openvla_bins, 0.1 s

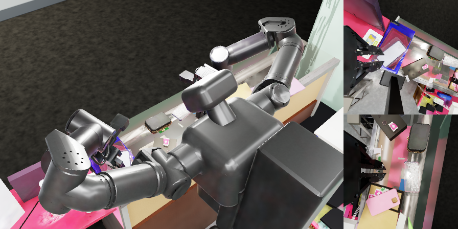R 136 14 1472, 0 67 74, 68 -54 49, 10. L -202 201 1213, 12 50 86, 86 37 -34, 21. Camera 1153, 0 -67 -74

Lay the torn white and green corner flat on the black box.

128 128 128 128 128 128 12 128 128 128 128 128 128 53
